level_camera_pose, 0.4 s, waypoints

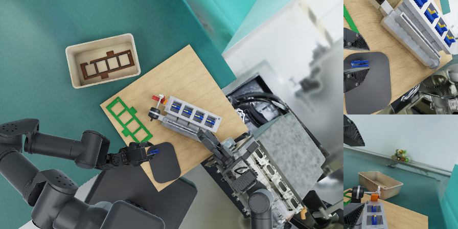R 109 1268 3, -63 23 74, 34 94 0, 100. L -92 1428 -88, 62 78 12, 21 -2 -98, 35. Camera 1532, 0 100 5, 100 0 0
R527817251437523574534594500100 L477857228562578512521498402035

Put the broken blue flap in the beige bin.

L478864225562577516526499403036
